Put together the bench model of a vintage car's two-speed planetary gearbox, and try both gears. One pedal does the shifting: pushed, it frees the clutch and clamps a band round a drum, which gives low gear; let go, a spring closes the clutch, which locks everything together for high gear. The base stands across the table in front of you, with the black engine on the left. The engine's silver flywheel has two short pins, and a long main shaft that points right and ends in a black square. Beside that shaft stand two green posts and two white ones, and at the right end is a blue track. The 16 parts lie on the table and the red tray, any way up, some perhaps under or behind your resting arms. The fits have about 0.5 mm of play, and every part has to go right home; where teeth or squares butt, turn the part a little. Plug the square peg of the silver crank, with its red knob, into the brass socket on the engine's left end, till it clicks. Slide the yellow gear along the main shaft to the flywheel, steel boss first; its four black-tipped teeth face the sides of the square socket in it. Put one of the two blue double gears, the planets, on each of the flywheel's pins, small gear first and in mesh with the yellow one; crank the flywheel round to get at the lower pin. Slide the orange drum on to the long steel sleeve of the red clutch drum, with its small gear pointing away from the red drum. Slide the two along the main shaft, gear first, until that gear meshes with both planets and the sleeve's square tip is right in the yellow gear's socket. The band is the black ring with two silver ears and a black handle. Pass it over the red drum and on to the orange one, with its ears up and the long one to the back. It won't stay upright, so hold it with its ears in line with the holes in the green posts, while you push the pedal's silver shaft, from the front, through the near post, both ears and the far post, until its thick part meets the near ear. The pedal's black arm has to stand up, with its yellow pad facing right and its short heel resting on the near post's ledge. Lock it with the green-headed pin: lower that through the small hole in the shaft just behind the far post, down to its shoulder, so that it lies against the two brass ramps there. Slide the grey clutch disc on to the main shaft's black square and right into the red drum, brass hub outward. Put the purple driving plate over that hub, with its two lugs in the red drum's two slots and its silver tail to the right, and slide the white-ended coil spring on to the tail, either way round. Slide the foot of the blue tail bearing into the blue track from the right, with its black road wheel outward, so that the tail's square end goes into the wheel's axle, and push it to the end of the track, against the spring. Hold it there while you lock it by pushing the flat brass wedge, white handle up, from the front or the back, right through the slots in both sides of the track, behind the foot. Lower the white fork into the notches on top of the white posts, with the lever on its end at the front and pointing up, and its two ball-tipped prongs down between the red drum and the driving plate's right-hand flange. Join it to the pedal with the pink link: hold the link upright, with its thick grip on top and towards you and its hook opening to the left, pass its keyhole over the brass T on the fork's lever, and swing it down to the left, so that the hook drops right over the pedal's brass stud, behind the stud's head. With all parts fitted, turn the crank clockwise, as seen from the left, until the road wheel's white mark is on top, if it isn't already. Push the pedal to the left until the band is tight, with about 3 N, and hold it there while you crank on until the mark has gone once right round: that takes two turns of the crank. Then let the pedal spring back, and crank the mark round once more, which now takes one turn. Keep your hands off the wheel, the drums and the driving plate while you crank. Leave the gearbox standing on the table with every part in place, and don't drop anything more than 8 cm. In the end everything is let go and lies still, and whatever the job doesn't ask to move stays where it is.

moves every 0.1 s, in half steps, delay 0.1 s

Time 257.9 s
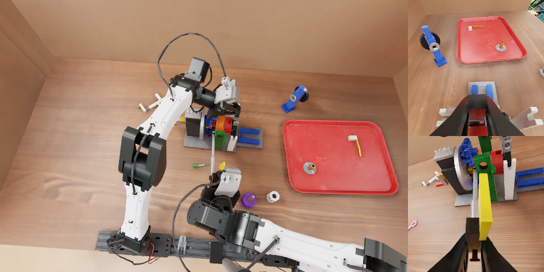C567 R511678295491553585596527493014 L533673348590542488487500401018

R511494507504506498490
R502498504502502498490
R498498498500500498490
R493496493496500498490
R489488487494500501490
R486482481492502503490
R484478477491504507490
R480474478491506511490
